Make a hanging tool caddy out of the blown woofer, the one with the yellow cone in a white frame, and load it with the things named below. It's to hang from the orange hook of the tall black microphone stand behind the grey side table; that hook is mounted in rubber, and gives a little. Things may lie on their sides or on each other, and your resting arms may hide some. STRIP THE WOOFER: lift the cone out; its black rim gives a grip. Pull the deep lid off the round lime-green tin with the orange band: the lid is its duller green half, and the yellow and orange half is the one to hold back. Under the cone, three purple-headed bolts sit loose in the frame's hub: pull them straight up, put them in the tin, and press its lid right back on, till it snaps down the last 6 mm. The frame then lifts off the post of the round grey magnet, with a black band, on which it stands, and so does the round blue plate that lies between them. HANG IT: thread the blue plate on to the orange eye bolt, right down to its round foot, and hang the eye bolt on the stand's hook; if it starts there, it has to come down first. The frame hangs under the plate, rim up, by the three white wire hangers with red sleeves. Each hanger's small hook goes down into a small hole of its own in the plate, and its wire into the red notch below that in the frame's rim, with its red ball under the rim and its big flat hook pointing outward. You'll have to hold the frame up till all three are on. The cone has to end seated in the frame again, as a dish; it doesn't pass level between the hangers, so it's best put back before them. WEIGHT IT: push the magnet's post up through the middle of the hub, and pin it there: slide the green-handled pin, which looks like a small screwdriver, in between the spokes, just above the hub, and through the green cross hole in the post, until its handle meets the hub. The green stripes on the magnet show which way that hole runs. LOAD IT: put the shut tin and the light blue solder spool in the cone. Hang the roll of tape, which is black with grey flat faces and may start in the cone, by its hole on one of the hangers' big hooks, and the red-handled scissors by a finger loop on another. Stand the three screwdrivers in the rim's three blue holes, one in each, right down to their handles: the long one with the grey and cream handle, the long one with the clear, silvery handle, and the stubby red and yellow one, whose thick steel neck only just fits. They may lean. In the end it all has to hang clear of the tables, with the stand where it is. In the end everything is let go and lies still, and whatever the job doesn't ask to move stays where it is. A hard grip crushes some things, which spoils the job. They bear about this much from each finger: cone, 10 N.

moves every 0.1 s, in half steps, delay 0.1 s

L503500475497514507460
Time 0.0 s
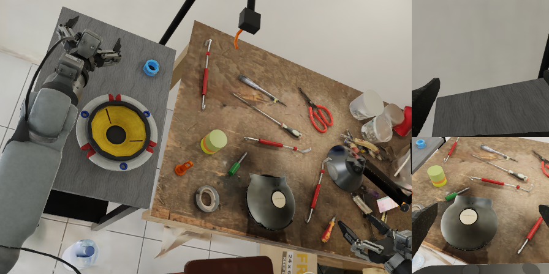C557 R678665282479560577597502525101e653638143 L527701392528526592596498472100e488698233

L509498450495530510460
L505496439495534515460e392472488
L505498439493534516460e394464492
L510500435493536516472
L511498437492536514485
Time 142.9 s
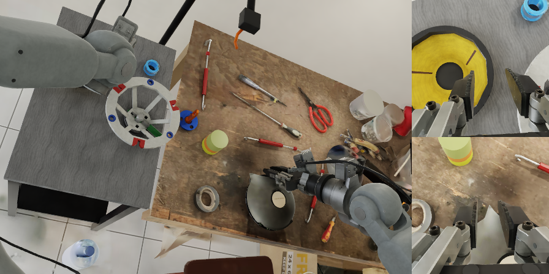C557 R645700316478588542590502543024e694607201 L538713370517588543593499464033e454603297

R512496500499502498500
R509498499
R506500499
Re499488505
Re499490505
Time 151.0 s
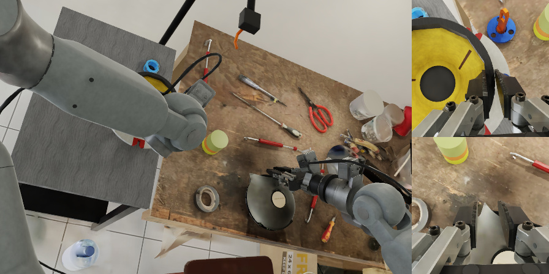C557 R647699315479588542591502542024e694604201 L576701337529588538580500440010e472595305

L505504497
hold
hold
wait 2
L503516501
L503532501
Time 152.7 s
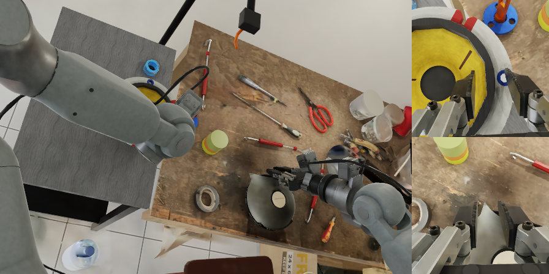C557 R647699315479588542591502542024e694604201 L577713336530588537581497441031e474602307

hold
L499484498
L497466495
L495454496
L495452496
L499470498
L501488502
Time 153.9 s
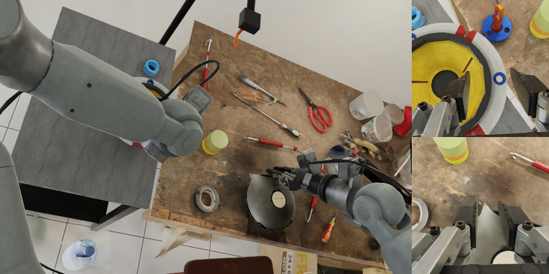C557 R647699315479588542591502542024e694604201 L578703336531586540578501437052e473597306

L570478504520524502513
L549488503512516500500
L548504501504510495500
L560518506502510492500
L566526497502510492500
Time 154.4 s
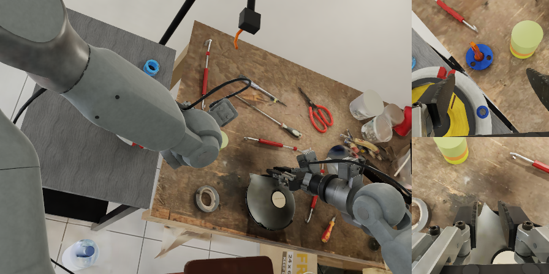C557 R647699315479588542591502542024e694604201 L593700336539581544566509426073e483596309

L563528499500508493500
L563532499498508492500e531552512
L558530502498506492500e524556509
L535522500497504495500
L531516500
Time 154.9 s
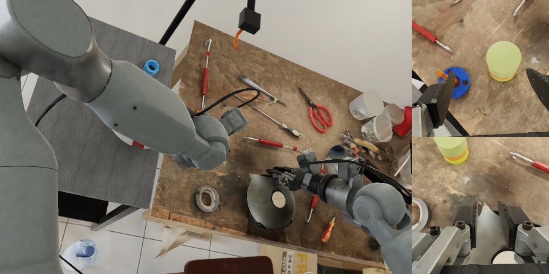C557 R647699315479588542591502542024e694604201 L608706336547579540561504421073e491606312

L529516506500500496500
L531518500e508540502
L522516501498502497500e503540501
L521512499
L516508504
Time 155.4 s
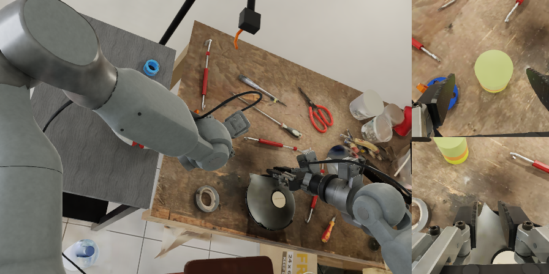C557 R647699315479588542591502542024e694604201 L614710336550578539560502420073e493613312

L516508500499500498500
L516508500500502496500e499530498
L514508501e496534498
L510510501
L507504500
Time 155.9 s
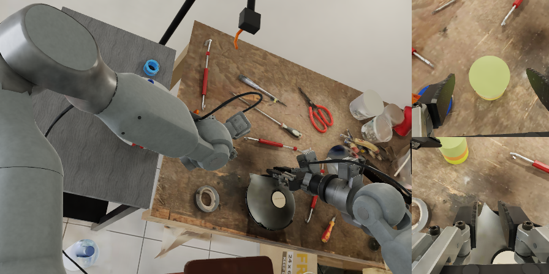C557 R647699315479588542591502542024e694604201 L617712337551577538559500419073e494618312

L504500500
hold
hold
L507520503500494500500
L509536506500490500500
L508540502497490499500
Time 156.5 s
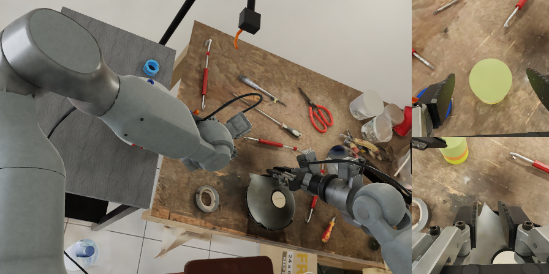C557 R647699315479588542591502542024e694604201 L619714338551576540561500421073e496620312

L502534503498494501500e504544495
L502528503e499542494
L504522502
L501514506499496498500
L504512502
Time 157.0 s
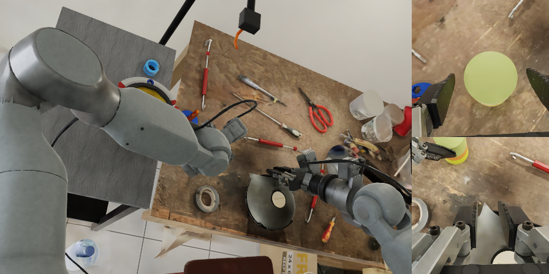C557 R647699315479588542591502542024e694604201 L619721339549577541564500424073e498628311

L503514501
L504516502e498530492
L504516502e495534491
L500512500498500501460
L498504504500500500460
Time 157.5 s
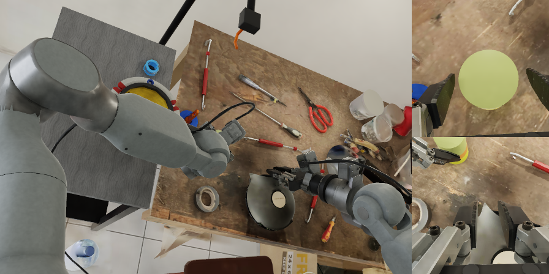C557 R647699315479588542591502542024e694604201 L621725339549577541565499424068e498633310

L499500503500500500460
L499500503500500500460
L498498501500500500460
L498500501500498500460
hold
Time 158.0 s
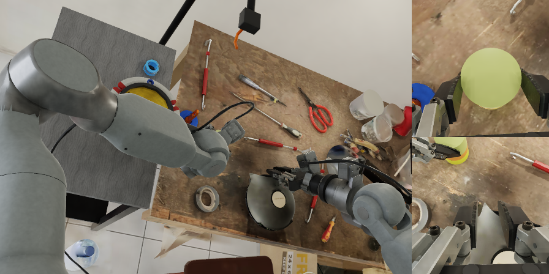C557 R647699315479588542591502542024e694604201 L620725339549577541565500424055e498633310

hold
hold
hold
L502470499
L502442499
L493416500498498492490
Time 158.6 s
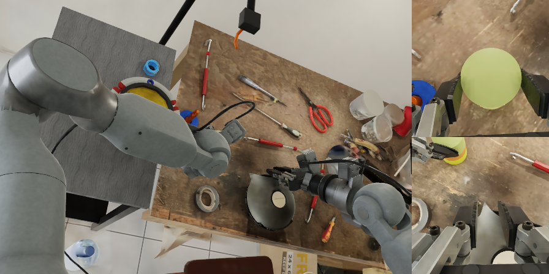C557 R647699315479588542591502542024e694604201 L620723338548578541565499424055e496633310

L479410496493494485490e436486495
L456408494490488480490e410494487
L446406488487484475490
L431416498496484482490
L423422512504486491490
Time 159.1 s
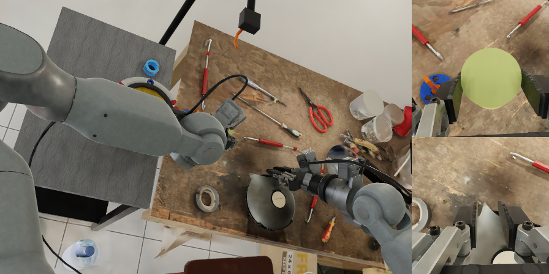C557 R647699315479588542591502542024e694604201 L610701338555573540571484432055e479628308

L429440518508490498490
L437454524512492500490
L441462522511494503490
L464476515507496503490
L461482517508496505490
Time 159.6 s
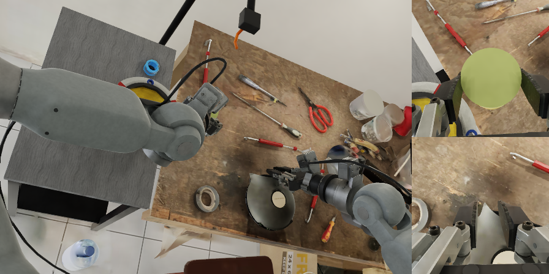C557 R647699315479588542591502542024e694604201 L593690342552570549577487437055e463623302

L444484520510494505490
L430482527513492506490
L432498523510492505490
L434510522509490506490
L437518520509490506490
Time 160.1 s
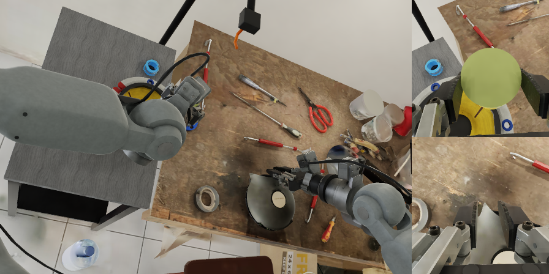C557 R647699315479588542591502542024e694604201 L579688348545567558581496442055e455620298

L462512511505494504490
L474520507502496503490
L476524507503496501490
L474530507501494502490
L480524505
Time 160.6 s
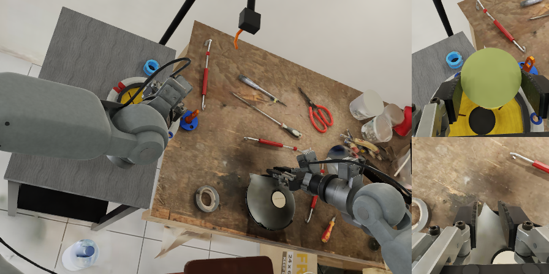C557 R647699315479588542591502542024e694604201 L570692351540566563584501446055e451622295

L485516507
L487514506503496501490
L487512506
L492512502
L491512505
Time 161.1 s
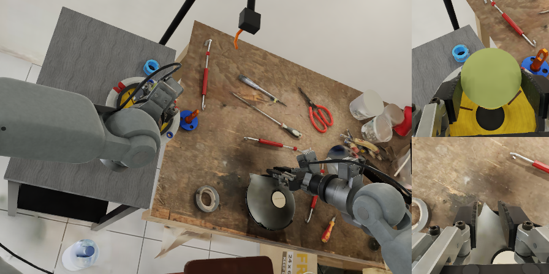C557 R647699315479588542591502542024e694604201 L567696352538566565586502448055e450623294

L489512505500496500490
L492508502
hold
hold
hold
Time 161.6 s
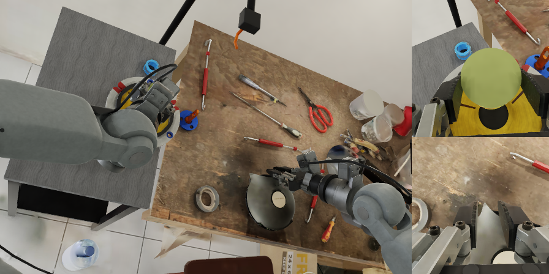C557 R647699315479588542591502542024e694604201 L565698352537566566586502450055e450624293

L497514499
L496528498
L496536493
L498534492
L500532493
L500530493
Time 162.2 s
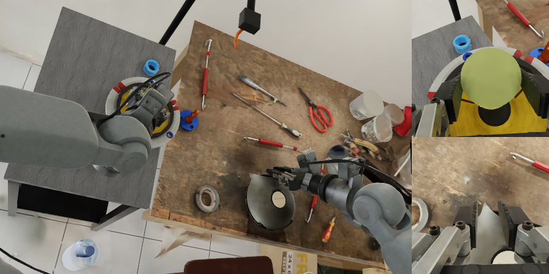C557 R647699315479588542591502542024e694604201 L565704352536566566587502450055e450627293

L499530494
L499530494
L499520494500502500514
L501508497500502500511
L498498501500500500509
